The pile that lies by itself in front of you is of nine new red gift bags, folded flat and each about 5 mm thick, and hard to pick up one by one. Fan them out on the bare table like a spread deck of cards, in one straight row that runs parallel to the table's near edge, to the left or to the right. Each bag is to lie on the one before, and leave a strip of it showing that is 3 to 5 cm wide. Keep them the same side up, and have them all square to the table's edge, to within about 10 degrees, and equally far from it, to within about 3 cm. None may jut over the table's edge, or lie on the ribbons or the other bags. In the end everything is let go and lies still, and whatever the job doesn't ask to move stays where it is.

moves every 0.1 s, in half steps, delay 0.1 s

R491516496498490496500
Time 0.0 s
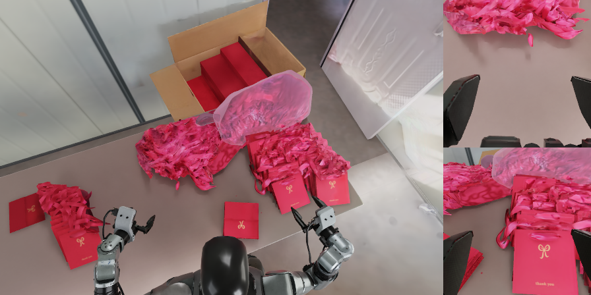C563 R567706303458529586590505543082e575723244 L429711296527562574595497469082e424690221

R482532491494478491500
R468550487491464485500
R459560483490452482500
R454568483490448479500e502494456
R455568481490446479500e509484460
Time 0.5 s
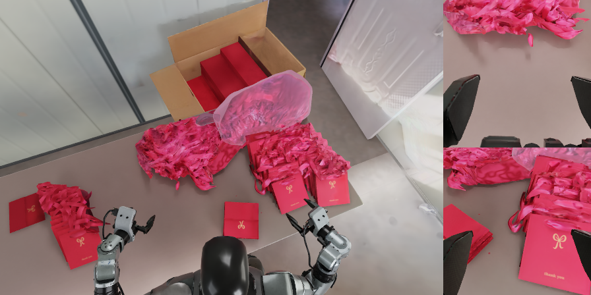C563 R562718300442541570577501563082e575724239 L429711296527562574595497469082e424690221

R453566481491446480500
R451564483493446481500
R454568480491446480500
R461574480489448476500e517476504
R460578481489448476500e519472512
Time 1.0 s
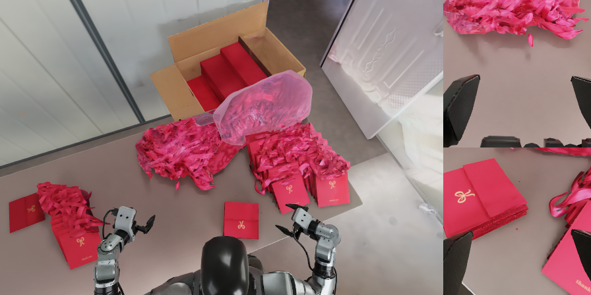C563 R552733296427556539546499589082e576722236 L429711296527562574595497469082e424690221

R457580482489446481500
R456580491493452488500
R464586496494458487500
R473578502497470491500e497502534
R479568508499480494500e499498531
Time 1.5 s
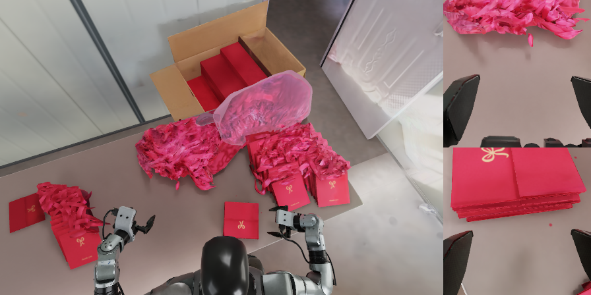C563 R543751294425566509514501599082e577721242 L429711296527562574595497469082e424690221

R483552508501488498500
R482536510502490504500
R490518508503494502500
R499504509e505494508
R501496506e507490504
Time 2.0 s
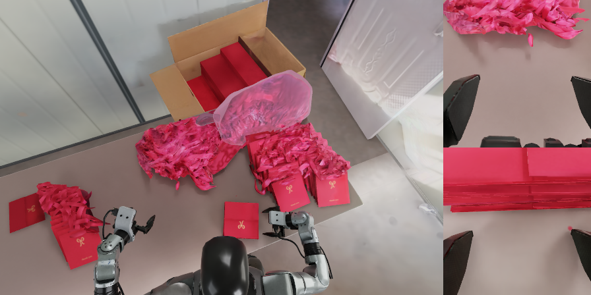C563 R541760295425566504507501600082e576722246 L429711296527562574595497469082e424690221

R500494504
R498494503
R500494504
R500494504
R500496504
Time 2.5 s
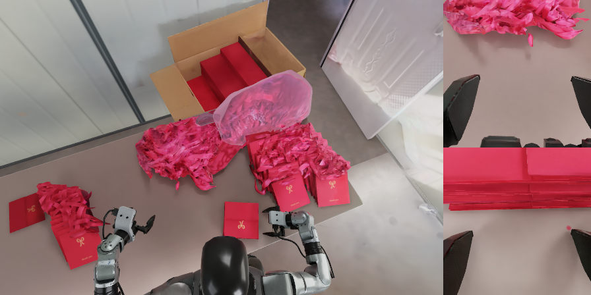C563 R541760295425566504507501600082e576721246 L429711296527562574595497469082e424690221

R500496504
R501496503
R501496503
R501496503
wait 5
R498504499
R497506498
R494510498e507488504
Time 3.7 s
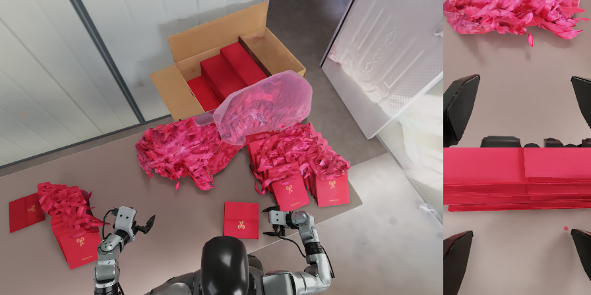C563 R541759296425566505507500600082e577721247 L429711296527562574595497469082e424690221

R491514499e507486507
R489514495
R483514496
R486514496
R483514496
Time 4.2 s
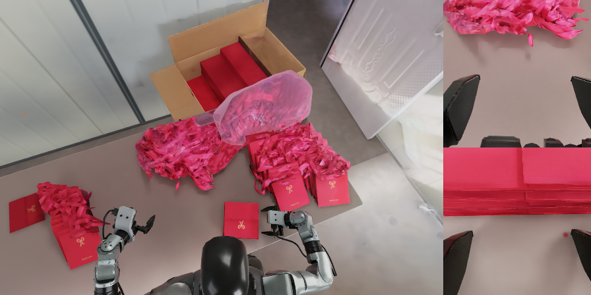C563 R538760296424565506507499600082e577719248 L429711296527562574595497469082e424690221

R482514495
R480516494
R480516494e501498506
R479516496495496497500e499498513
R477518499495494497500
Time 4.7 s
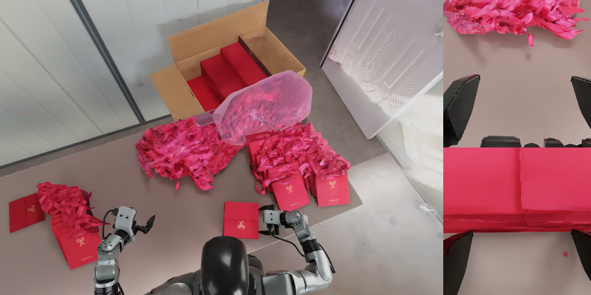C563 R534760297425566505505498600082e576720250 L429711296527562574595497469082e424690221

R475518503494488498500
R475516505495484497500
R478516505496480495500
R476514504496478495500
R476516504495478497500
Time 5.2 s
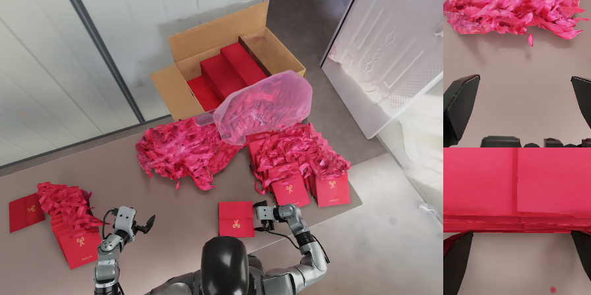C563 R528760300424565496493498600082e573720257 L429711296527562574595497469082e424690221

R473516504495476497500
R475516503495476497500e479494544
R476518501496478495500e480490542
R483516496495486497500
R483518494495488497500
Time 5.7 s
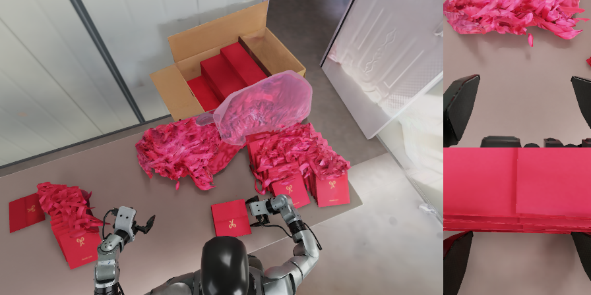C563 R523760303426566484477498597082e569720266 L429711296527562574595497469082e424690221

R483514494495488497500
R482514495495486497500
R488514492495490497500
R488514492496492495500e494488517
R488512492496492495500e496486517
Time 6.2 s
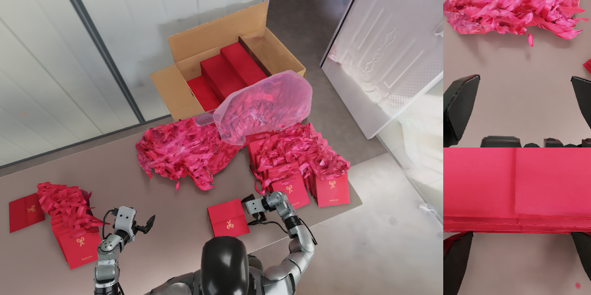C563 R520760303428566478470498595082e566720269 L429711296527562574595497469082e424690221

R484512492495492497500
R484514492496494500500
R487514491496496500500
R491512492
R494512491e497496505
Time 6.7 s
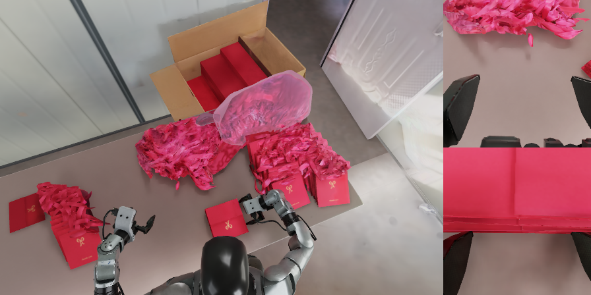C563 R518760304429566476467499594082e565718272 L429711296527562574595497469082e424690221

R495512492
R495510492
R500500500500500500500
hold
hold
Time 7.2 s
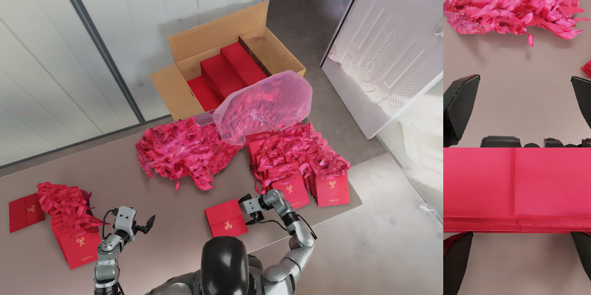C563 R518760304429566476467499594082e566717272 L429711296527562574595497469082e424690221

hold
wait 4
R504494505498500499500
R511486509497500498500
R503488507
R494494501
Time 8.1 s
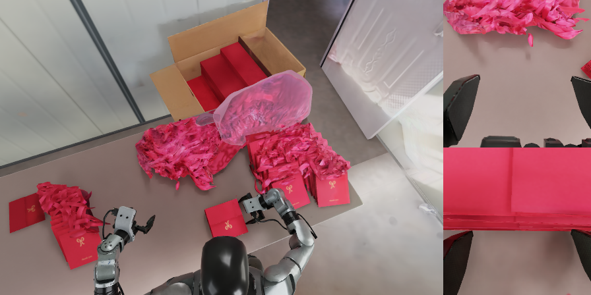C563 R518759304429566475466500594082e566716273 L429711296527562574595497469082e424690221

R486496496
R481496493e504486505
R479498492e503486507
R478500490
R475500491
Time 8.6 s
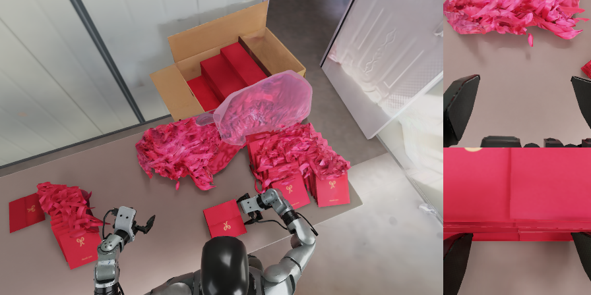C563 R515758303430566475467500594082e566714273 L429711296527562574595497469082e424690221

R478500493
R477500492
R477500492
R478500490
R478500490
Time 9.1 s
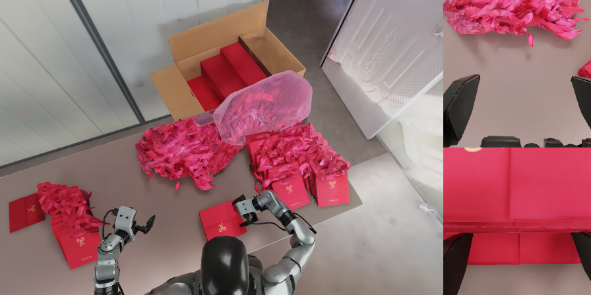C563 R510758301429566475467501594082e566715274 L429711296527562574595497469082e424690221

R481500493
R484500495
R492500497
R496500500
hold
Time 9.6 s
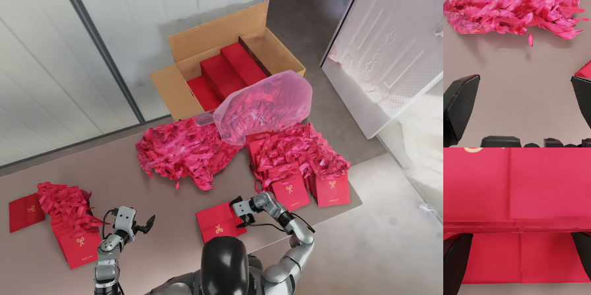C563 R508758300429566475467501594082e565715274 L429711296527562574595497469082e424690221

hold
R503494502
R511488505
R508488505
R504490505
R486492500
R473494494
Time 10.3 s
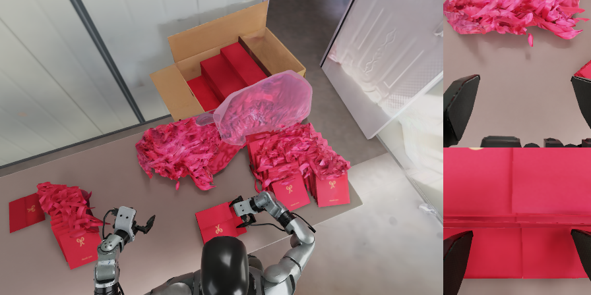C563 R508758300430567474466502594082e565715274 L429711296527562574595497469082e424690221

R465496492
R466498490
R470498491
R477498492
R483498494
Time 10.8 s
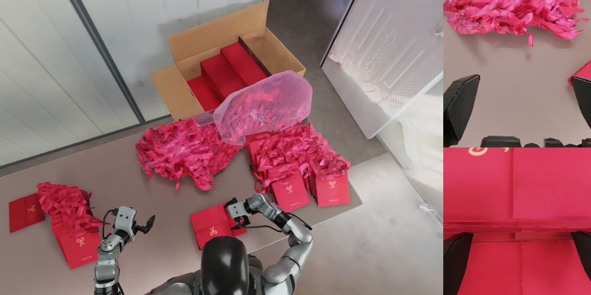C563 R502757298430566474467501594082e564715275 L429711296527562574595497469082e424690221

R484498495
R486498496
R484498495
R486500496
R488500497
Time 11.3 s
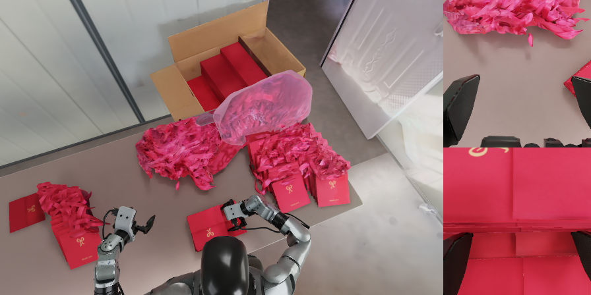C563 R499757297430566474467502594082e563716275 L429711296527562574595497469082e424690221

R493498500
hold
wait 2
R502496504
R508494505
R507490504
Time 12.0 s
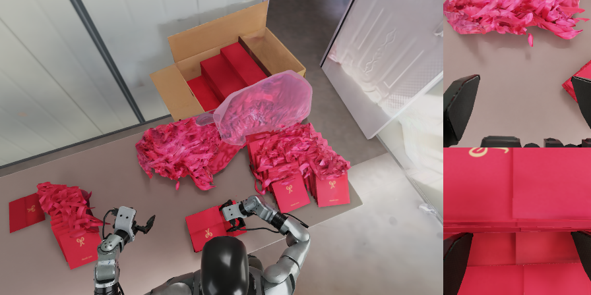C563 R498757296430566474467501594082e563716276 L429711296527562574595497469082e424690221

R504488505
R496490502
R491494499
R488496497
R486496496
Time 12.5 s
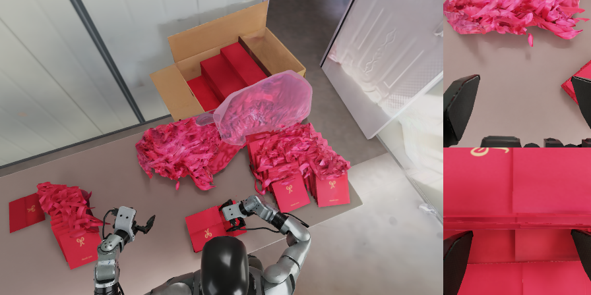C563 R498756296430567474466501594082e563715276 L429711296527562574595497469082e424690221

R486498496
R486498496
R484500495
R489498495
R492498497
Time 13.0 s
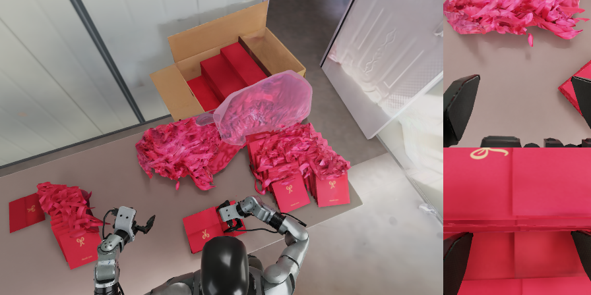C563 R495756295430567475467501594082e561716276 L429711296527562574595497469082e424690221

hold
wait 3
R503498502
R509496504
R509492504
R507490504
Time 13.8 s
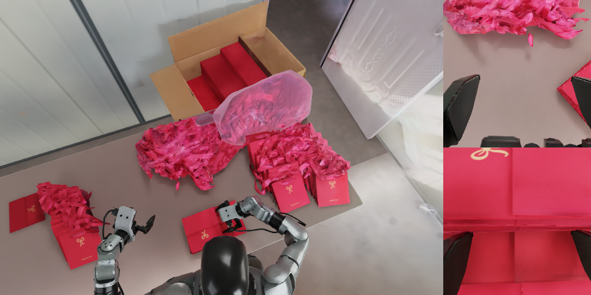C563 R495756296430567475467501594082e561716277 L429711296527562574595497469082e424690221

R488492497
R472496492
R478500493
R481502493
R481502493
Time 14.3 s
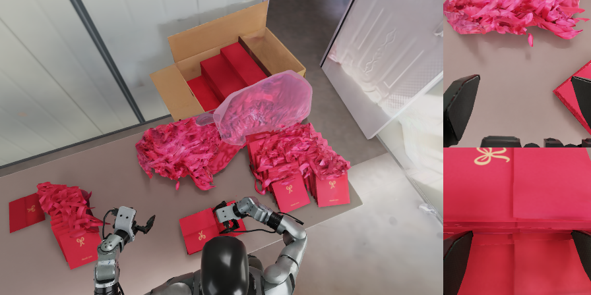C563 R491755294430566475467501594082e560716277 L429711296527562574595497469082e424690221

R478502490
R482504491
R485504493
R489502495
R489502495
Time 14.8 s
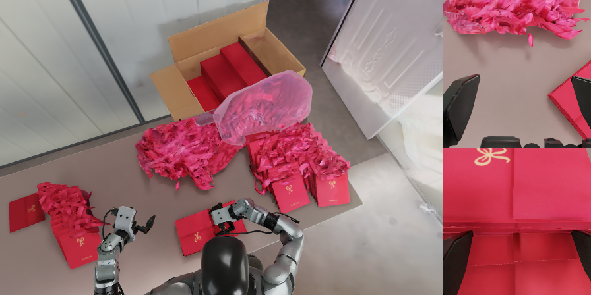C563 R487755293430566475467501594082e557717278 L429711296527562574595497469082e424690221

R489502495
R489502495
R493502496
R497502498
hold
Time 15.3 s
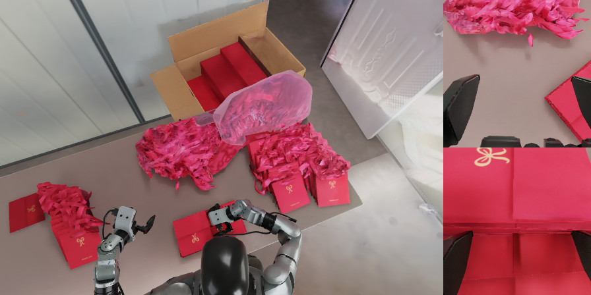C563 R485755292430566475467501594082e556717279 L429711296527562574595497469082e424690221

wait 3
R495504497
R489506495
R497500498
R509494504
R511492505
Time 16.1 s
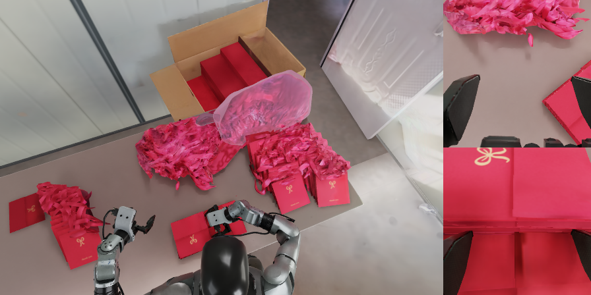C563 R484756291430567475467501594082e555718279 L429711296527562574595497469082e424690221

R502492504
R487494499
R477498495
R472500492
R474504493
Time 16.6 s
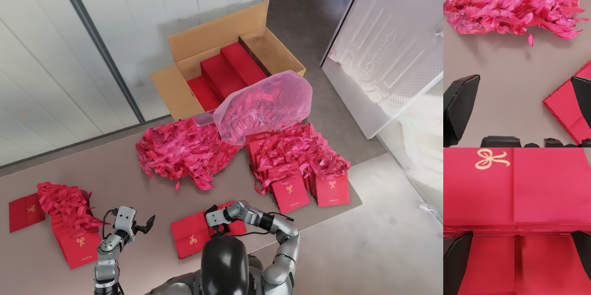C563 R482755290430566474466501594082e554718280 L429711296527562574595497469082e424690221

R484504495
R486504496
R488504497
R487504499
R489504498
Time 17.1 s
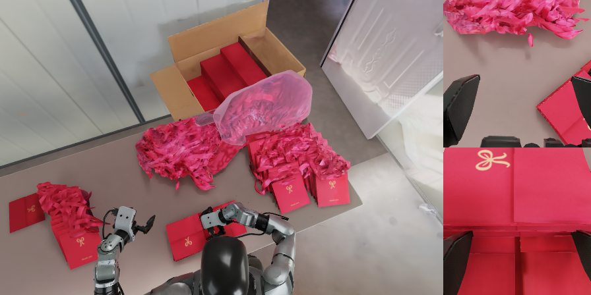C563 R477755289430566474466501594082e551719280 L429711296527562574595497469082e424690221

R489504498
R489504498
R489504498
R493504500
hold
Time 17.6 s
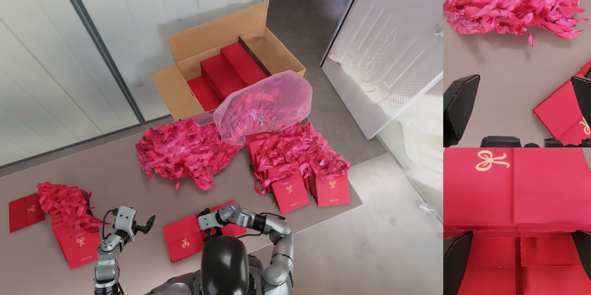C563 R475755288430566474466501594082e549719281 L429711296527562574595497469082e424690221

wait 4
R507502504
R513504506
R508502503
R498502499
R493502496
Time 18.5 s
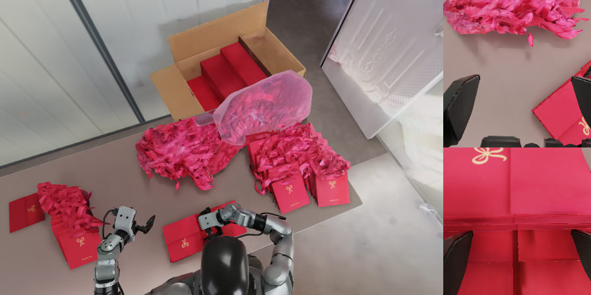C563 R476756288430567475467501594082e549719281 L429711296527562574595497469082e424690221

R490502494
R489502495
R489502495
R491502496
R492502497
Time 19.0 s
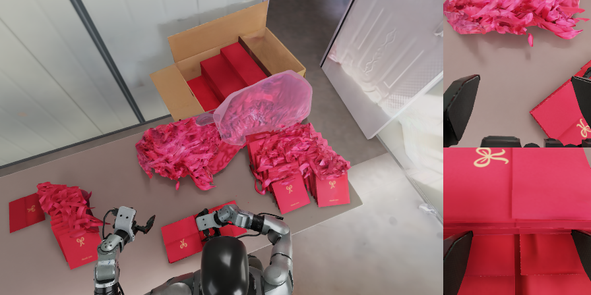C563 R473756287430566474467501594082e547720281 L429711296527562574595497469082e424690221

hold
hold
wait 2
R504494500
R508488503
R506488502
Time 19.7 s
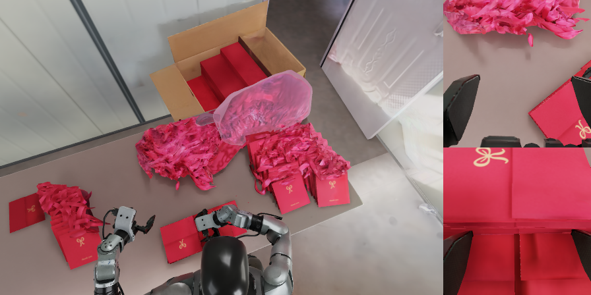C563 R473756287430567475467501594082e546720281 L429711296527562574595497469082e424690221

R502490501
R487492494
R475494491
R469498489
R472502492
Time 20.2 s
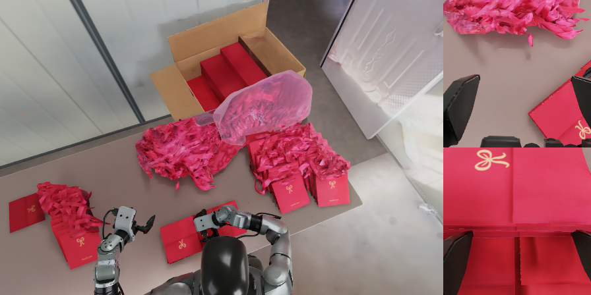C563 R470755286430567475466500594082e545719281 L429711296527562574595497469082e424690221

R484502495
R487502494
R487502494
R485502493
R487502494
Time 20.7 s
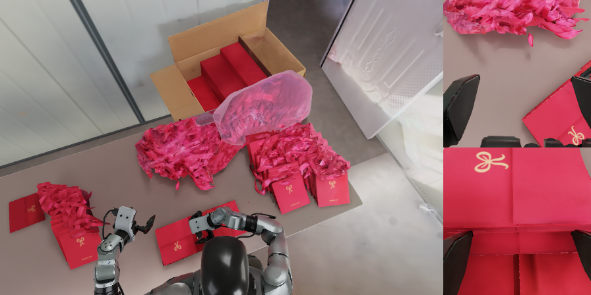C563 R467756285430567475467501594082e541720281 L429711296527562574595497469082e424690221

R487502494
R487502494
R489502495
R495502497
hold
